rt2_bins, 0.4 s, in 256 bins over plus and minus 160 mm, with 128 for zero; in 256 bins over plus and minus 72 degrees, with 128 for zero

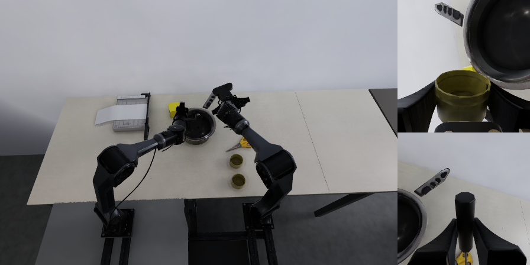R 436 -205 263, 73 -17 -66, 11 -93 36, 22. L 432 13 193, 81 -10 -58, -56 17 -81, 60. Camera -191 -31 1031, 53 -3 -85, -5 -100 0

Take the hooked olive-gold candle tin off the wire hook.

0 110 113 108 119 141 136 255 117 118 125 115 135 119 203
